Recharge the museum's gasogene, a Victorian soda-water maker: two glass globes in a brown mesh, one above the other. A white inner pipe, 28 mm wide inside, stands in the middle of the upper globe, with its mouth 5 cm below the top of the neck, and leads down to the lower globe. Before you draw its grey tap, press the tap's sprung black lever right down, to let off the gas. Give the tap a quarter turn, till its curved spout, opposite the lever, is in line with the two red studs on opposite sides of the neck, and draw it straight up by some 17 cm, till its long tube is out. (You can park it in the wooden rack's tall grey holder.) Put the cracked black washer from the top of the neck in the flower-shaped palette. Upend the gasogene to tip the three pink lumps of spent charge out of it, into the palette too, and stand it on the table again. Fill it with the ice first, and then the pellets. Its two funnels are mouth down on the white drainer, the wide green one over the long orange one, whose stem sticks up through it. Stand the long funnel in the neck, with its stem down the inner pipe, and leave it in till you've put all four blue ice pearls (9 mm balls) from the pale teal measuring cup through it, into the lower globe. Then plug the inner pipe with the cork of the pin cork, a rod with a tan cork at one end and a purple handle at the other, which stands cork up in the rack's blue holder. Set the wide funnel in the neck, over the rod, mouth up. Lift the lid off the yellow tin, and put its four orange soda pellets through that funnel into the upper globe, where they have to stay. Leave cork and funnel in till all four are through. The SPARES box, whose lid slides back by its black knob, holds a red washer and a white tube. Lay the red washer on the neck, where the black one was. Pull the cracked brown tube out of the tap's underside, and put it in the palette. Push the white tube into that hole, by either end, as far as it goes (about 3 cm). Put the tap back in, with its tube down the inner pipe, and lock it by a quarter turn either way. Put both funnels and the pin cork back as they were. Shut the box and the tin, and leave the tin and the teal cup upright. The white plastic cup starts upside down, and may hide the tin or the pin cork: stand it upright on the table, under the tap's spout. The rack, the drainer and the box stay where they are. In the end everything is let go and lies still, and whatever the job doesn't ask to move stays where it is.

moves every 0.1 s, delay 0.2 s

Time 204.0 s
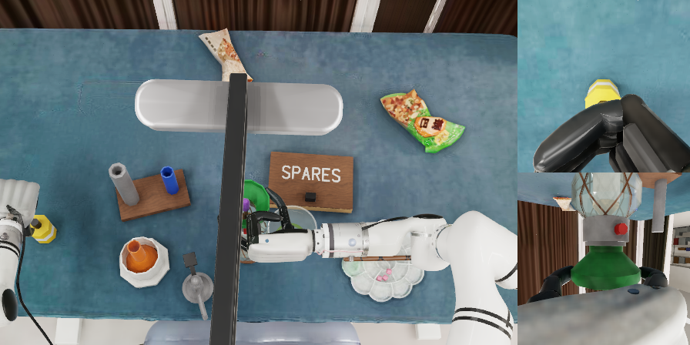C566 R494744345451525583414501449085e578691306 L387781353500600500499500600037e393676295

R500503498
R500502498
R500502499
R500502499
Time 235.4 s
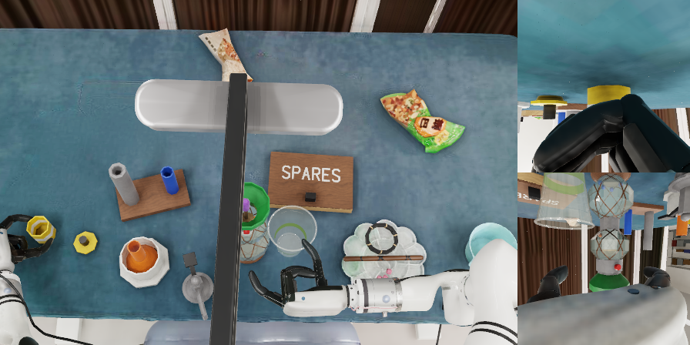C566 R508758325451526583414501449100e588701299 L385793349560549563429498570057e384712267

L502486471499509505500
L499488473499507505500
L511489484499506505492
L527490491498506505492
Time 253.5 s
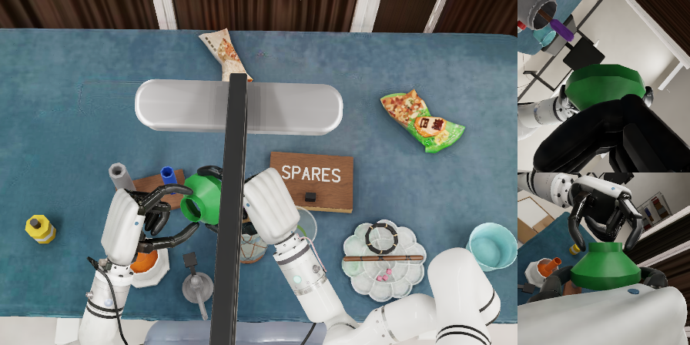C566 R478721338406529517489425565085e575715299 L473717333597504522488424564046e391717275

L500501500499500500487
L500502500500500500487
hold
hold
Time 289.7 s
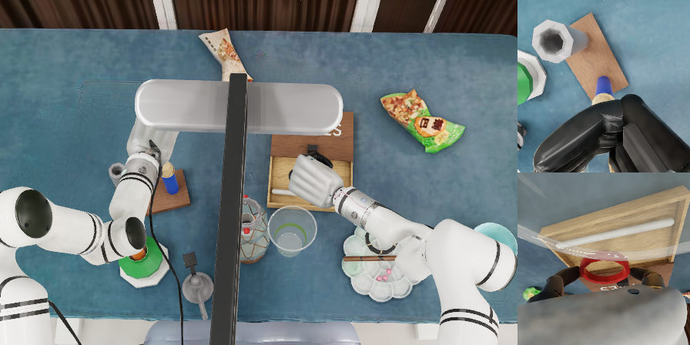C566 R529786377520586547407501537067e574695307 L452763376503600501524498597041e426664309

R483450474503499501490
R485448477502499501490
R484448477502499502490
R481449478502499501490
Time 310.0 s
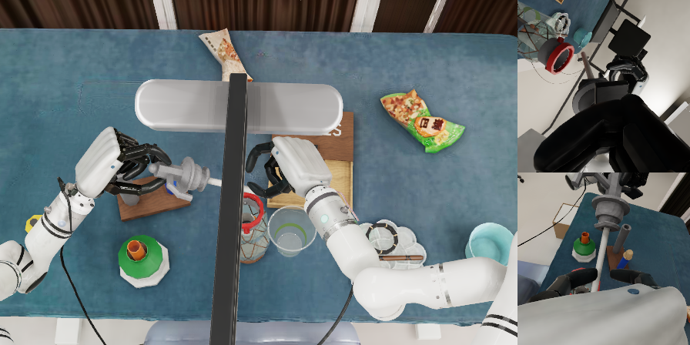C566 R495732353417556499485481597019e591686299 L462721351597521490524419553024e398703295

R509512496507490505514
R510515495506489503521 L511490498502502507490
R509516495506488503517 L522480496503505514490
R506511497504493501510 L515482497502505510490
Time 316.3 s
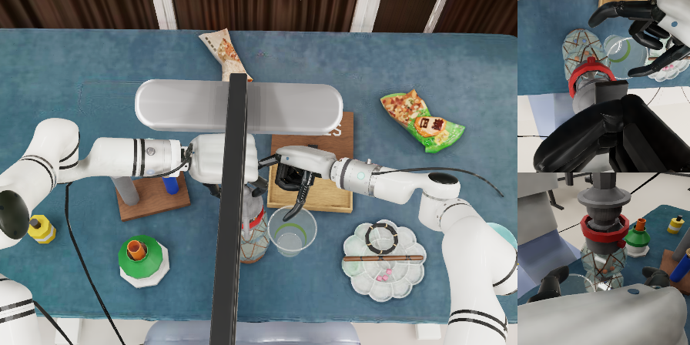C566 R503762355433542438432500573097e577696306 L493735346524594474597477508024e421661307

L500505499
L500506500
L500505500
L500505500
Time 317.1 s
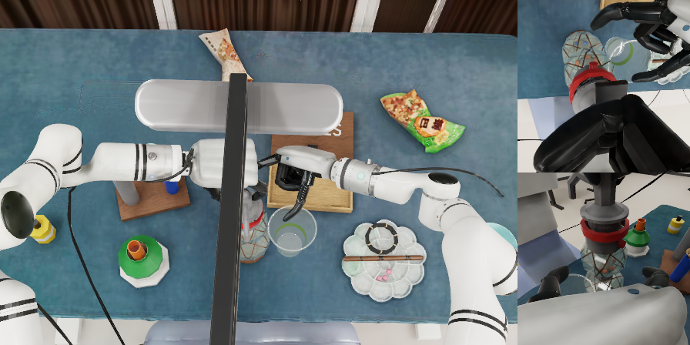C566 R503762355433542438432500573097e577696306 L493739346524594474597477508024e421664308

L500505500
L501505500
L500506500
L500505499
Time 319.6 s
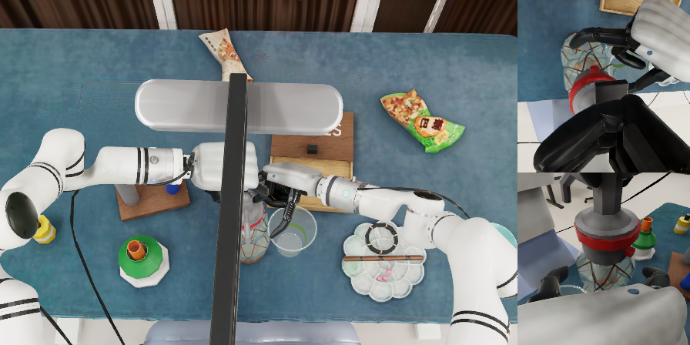C566 R497767348434543438432500573097e578697305 L493742346525594474597477508024e421666309

R497501499500500501465
R498501499500500501465
R499500500500501500485
R499500500500501500492
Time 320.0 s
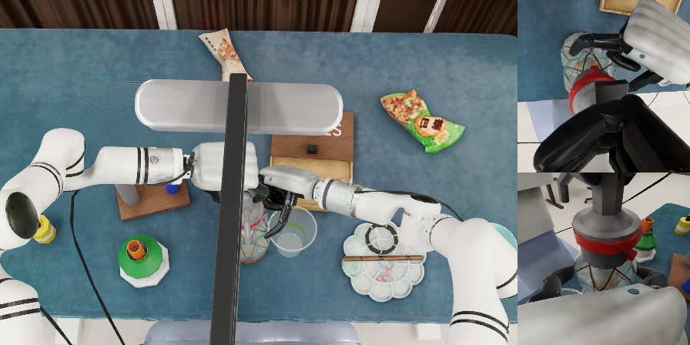C566 R496768347434542438432500573081e578697305 L493742346525594474597477508024e421666309

R500500500500500500492
R500500500500500500492
hold
hold
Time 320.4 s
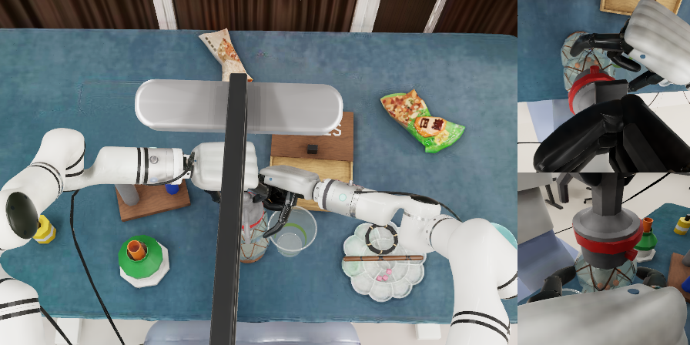C566 R496768347433542438432500573080e578697305 L493742346524594474597477508024e421666309

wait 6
L500501499499492501490
L500501499499484501490
L500501498498481500490
L500501498498481500490
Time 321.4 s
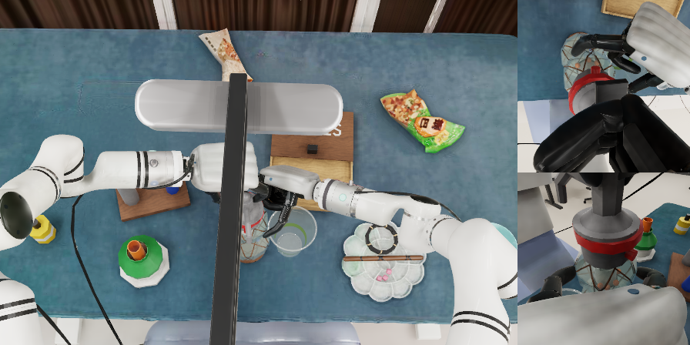C566 R496768347433542439432500574080e579697305 L494742346526594477596477514024e420664308

L500501498498483500490
L500501498498484500490
R500500500 L500501498498486500490
L501501498497486499490
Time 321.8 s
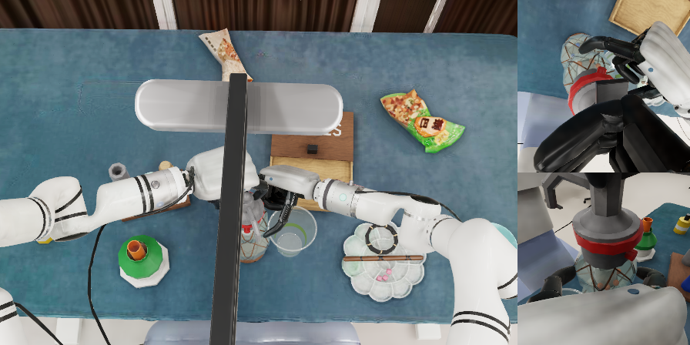C566 R496768347433542439432500574080e579697305 L494742346531594485590477537024e414658304

L501501498497486499490
R500500499 L501501497497486499490
L501501497498486499490
L502501498498485499490
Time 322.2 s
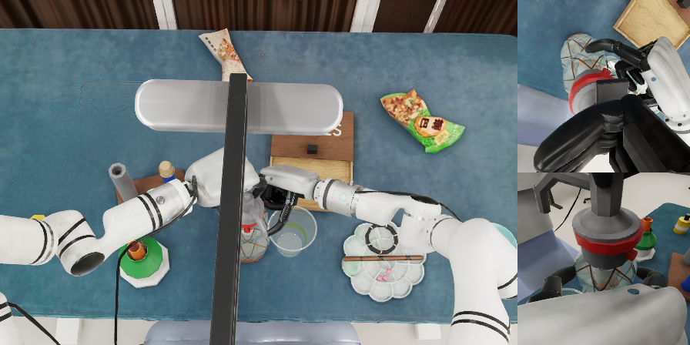C566 R496768347433542439432500574080e579697305 L494742346533594491581477554024e413657303

R501500500 L502501498498483499490
L502501498498482498490
L503501498498482498490
L503501498499481499490
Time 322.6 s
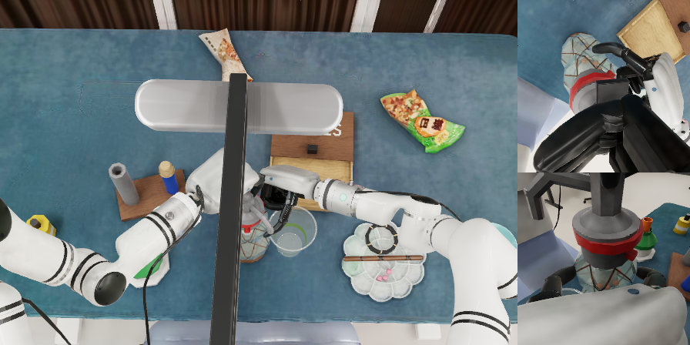C566 R496768347433542439432500574080e579697305 L494742346534594498567477571024e420658305

L504501497499482499490
R501500499 L504501497499482499490
L504502497499483500490
L504502497500485500490
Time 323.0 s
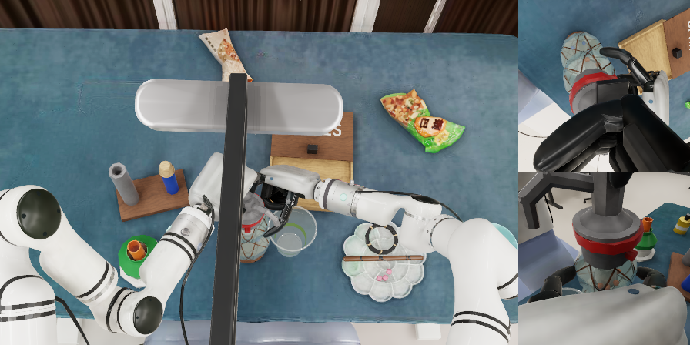C566 R496767347433542439432500574080e579697305 L494742346535594507545477586024e432662309

R501500500 L504501497500485499490
L504502497499485499490
L505502498499484500490
L505502498499483500490
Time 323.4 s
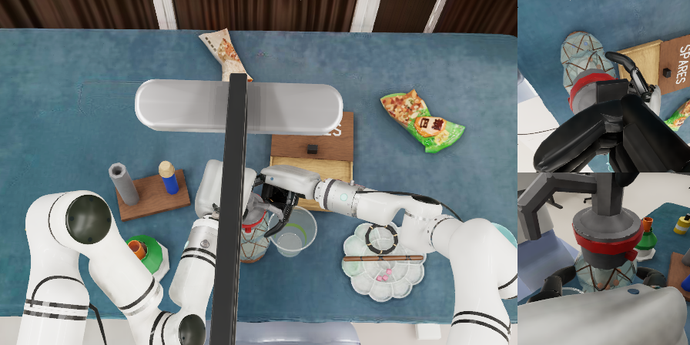C566 R496767347433542439432500574080e579697305 L494742346532593515523477594024e446669310

L504502498499482499490
R501500499 L504501498500482499490
L504501497500490499490
L503502497e510497496
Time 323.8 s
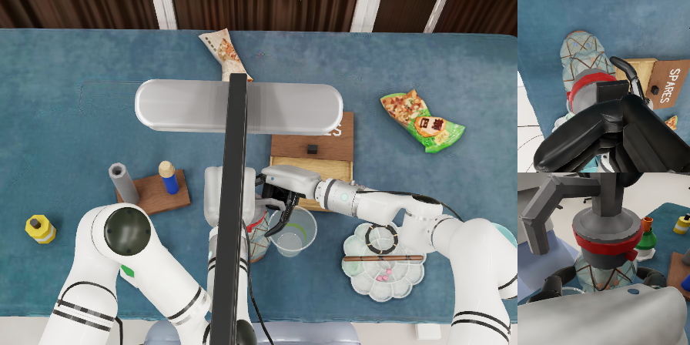C566 R497767347433542439432500574080e579697305 L494742346527594523499477597024e457674309

L503501499e505494498
L503501499
L503501499
L503501499
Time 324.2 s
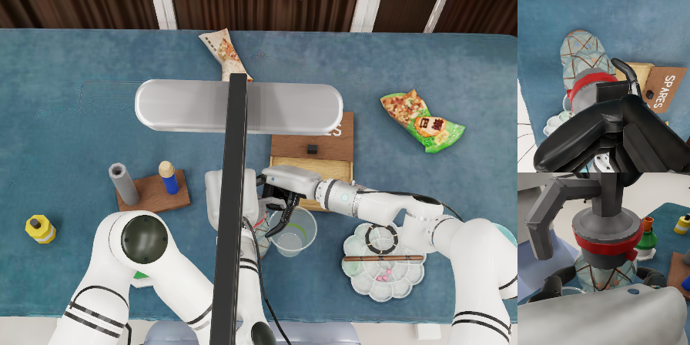C566 R497767347433542439432500574080e579697305 L495742346526593525493476597024e461674307

L502501499
L502501499
L502501499
L502501499
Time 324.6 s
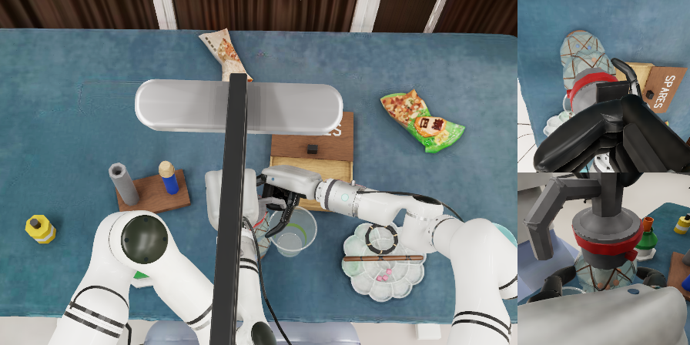C566 R497767347433542439432500574080e579697305 L495742346526593525493477597024e461674307

L502501499
L502501499
L502501499
L502501499
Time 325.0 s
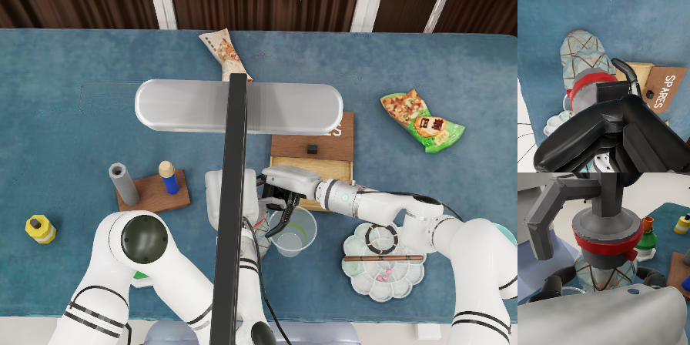C566 R497767347433542439432500574080e579697305 L495742346526593525493477597024e461674307

L502501499
L502501499
L502501499
L502501499
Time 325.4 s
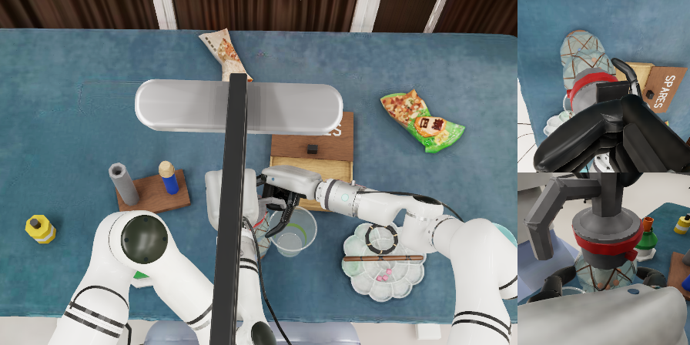C566 R497767347433542439432500574080e579697305 L495742346526593525493477597024e461674307

L502501499
L502501499
L502501499
L502501499
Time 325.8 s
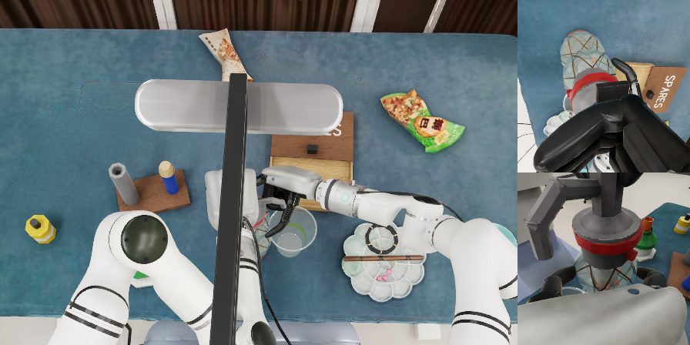C566 R497767347433542439432500574080e579697305 L495742346526593525493477597024e461674307

L502501499
L502501499
L502501499
L502501499
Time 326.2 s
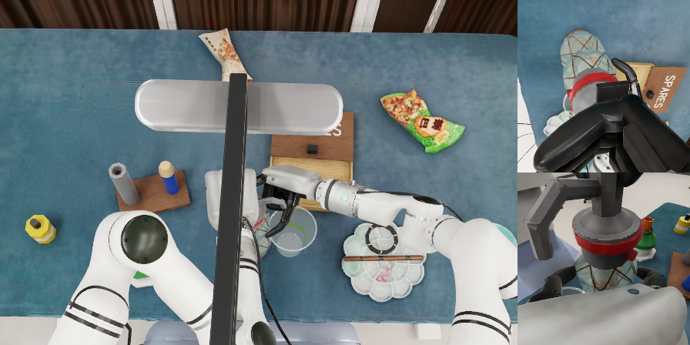C566 R497767347433542439432500574080e579697305 L495742346526593524493477597024e461674307

L502501499
R500500500500500500530 L502501499499500499525
R500500500500500500530 L502501499499500499525
R500500501500500500514 L502501500500500500512
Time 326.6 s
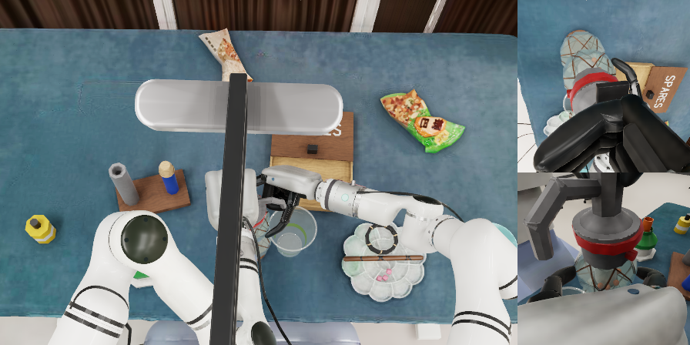C566 R497767347433542439432500574082e579697305 L495742346526593524493477597025e461674307

R501500503 L498498501501499501505
R501501502 L498498501
R500500501
hold
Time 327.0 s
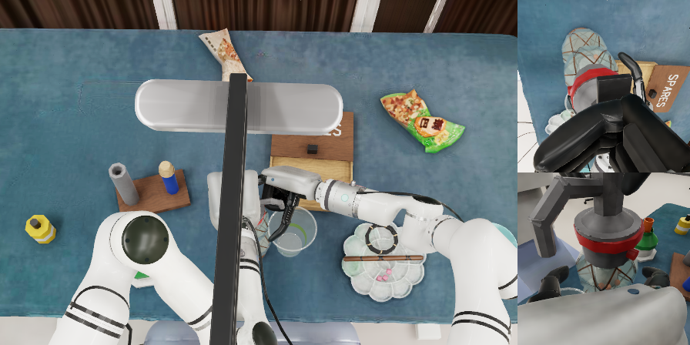C566 R497767347433542438432500573097e579697305 L496743345526594523493478597037e462674307

R505497506 L496485497
R510493511 L492471493
R510494511 L492471495
R513492512 L482481497499497500500e492472496
R517490515 L471487498497494500500e487470496
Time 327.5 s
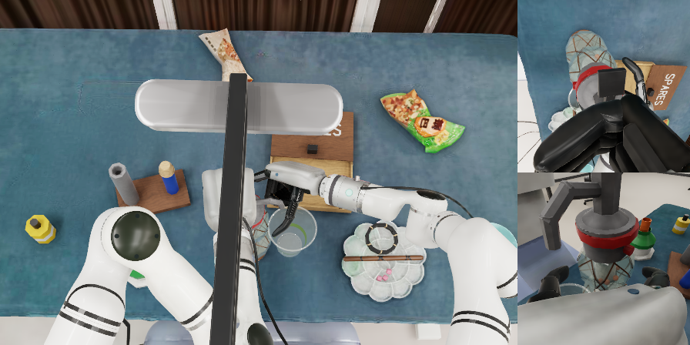C566 R499766349433542438432500574097e578696305 L494736343526594524493478597037e460670307

R516490515 L469487500497494501500
R511494511505502501500 L469497503498495500500
R507498507508505501500 L467507505498496499500
R509497509507508502500 L464511506497496499500e477489501
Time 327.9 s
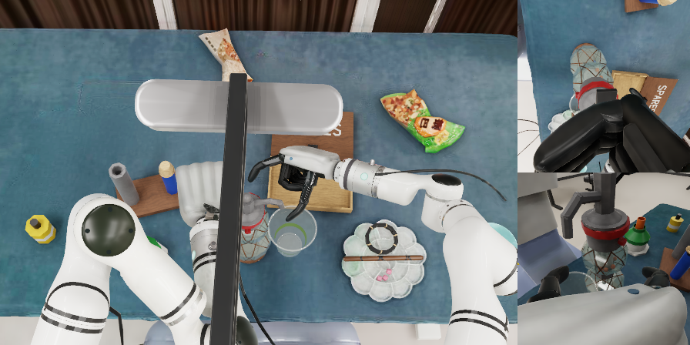C566 R505762355433543440433499574097e578696306 L483731343524594522486481597037e454660306

R507496508504506502500 L478506504e489486497
R507498508504506502496 L480510506
R509499511507508501500 L478518508498500498500
R512500514507510502500 L470523508497498498500
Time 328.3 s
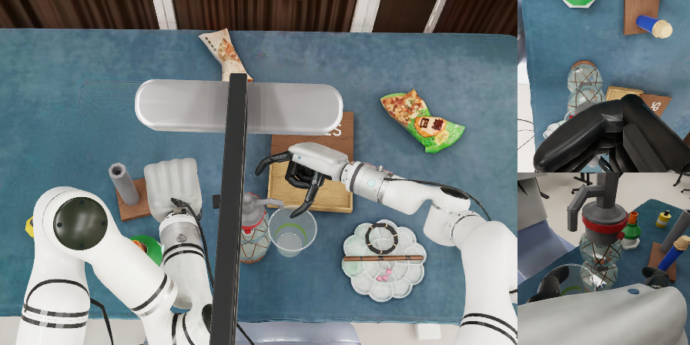C566 R508762358428548449438491578097e583696303 L472734345525595521482483597037e446658307

R513502516506511502489 L473524509498499498500
R513505516506512501489 L476528508498500498500
R511505513505511501500 L479526506497500498500
R511507516504512501487 L478527503497501497500
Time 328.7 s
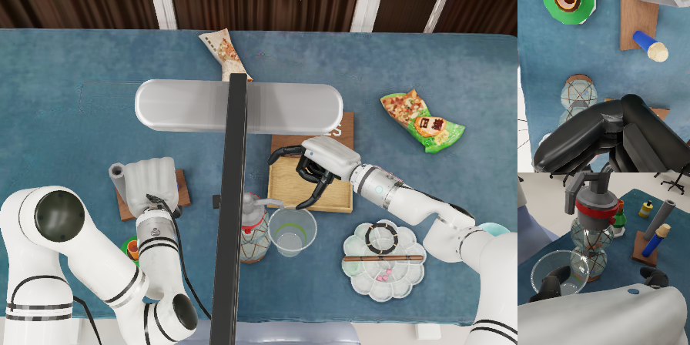C566 R513763363423553465449481584090e588699299 L462743349527594519481486597037e437662309

R513510518505514500487 L477527503498501496500
R510509514503512501500 L479523501498501498500
R511510516501513500487 L479521498498502498500
R514514521503515498486 L476522495498503496500
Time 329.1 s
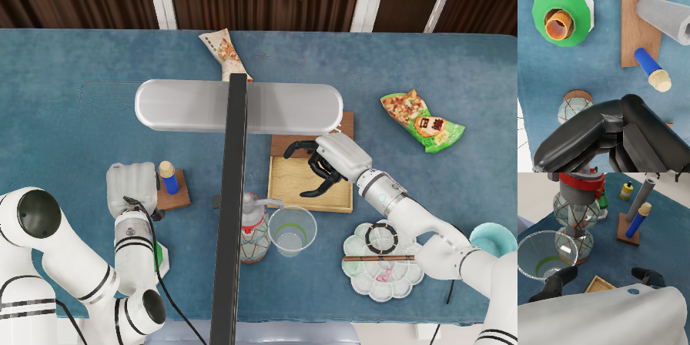C566 R518767370419556483463474589073e591705294 L453753351532594516481490598037e428667310

R510510514501511500500e501519488 L480517495498501498500
R510511515500512498489e499519488 L479513492498502498500
R514514522501515495488 L475513489499503496500
R508510514498511500500 L475512490
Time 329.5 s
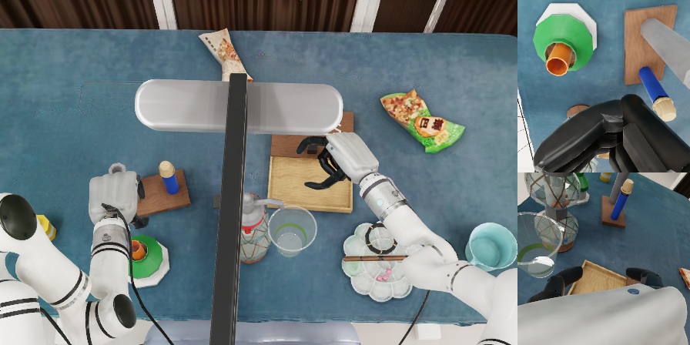C566 R523772376420560499478471593055e592713290 L446760350536592513484493599037e419671309

R508510514498510498490 L478508489498502498500
R512513520499513494489 L474507486498504496500
R508511515498511498500 L472507487498502498500
R507510514498510498500 L474505486499502498500
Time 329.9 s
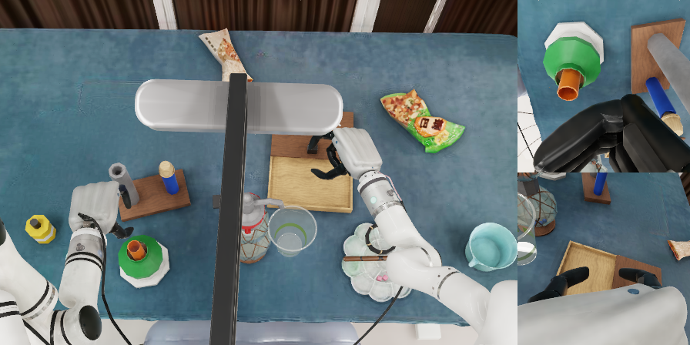C566 R527777384426566513491472596037e589719288 L437764346541591509488495599037e409671305

R508512517498511493500 L472503484499504497500
R504509514498510496500 L471504484
R502508512498510497500 L473502485499502499500
R504509512498510494500 L476501485499503497500
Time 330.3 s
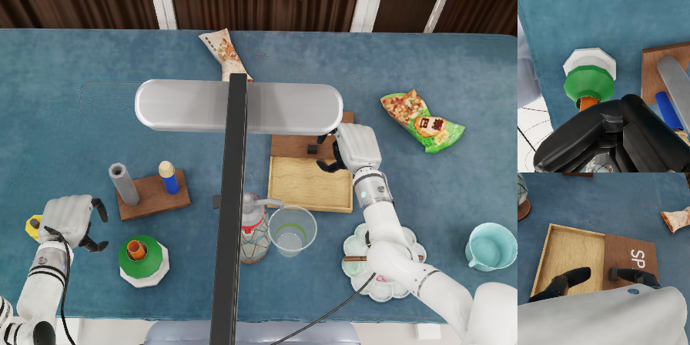C566 R531782390435573522503474597035e583723288 L426766340545589506492497600037e398669298

R501507510498509496500 L474501486499502499500
R501504507499505498500 L484501491
R500504504499504498500 L487501492499502500500
R500505504499505496500 L488501492
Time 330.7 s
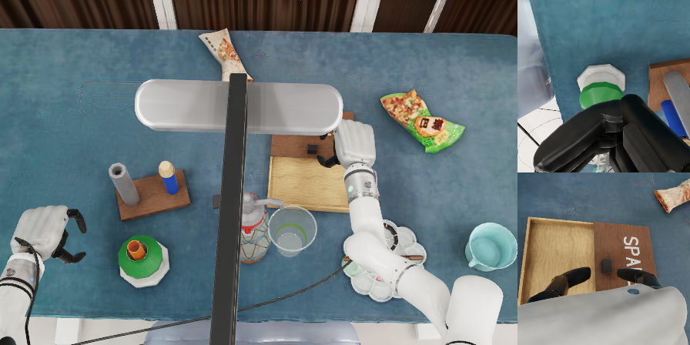C566 R532785394443578527512476596034e576725291 L417766335548588504495498600037e392667292

R497504503498504497500 L487501493499501500500
R498503502499503498500 L491501494
R500502502499503499500 L491501495
R499503501499503499500 L492501495499501499500
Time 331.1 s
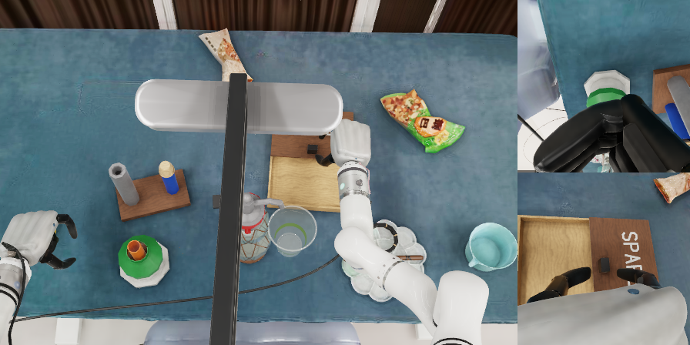C566 R532787395449581528516477596034e572725293 L413766333549587502497499600037e390666289

R499501502500503499500 L493501495
R500502502499502498500e493495507 L492501495
R500502502499502498500e493494507 L494501496
R501501502 L495501497
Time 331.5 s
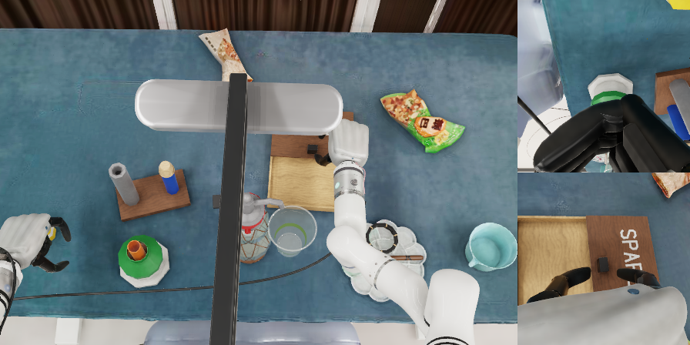C566 R531788396452583529519477596034e569725294 L410766331550587501498500600037e389665288

L497501498
hold
hold
hold
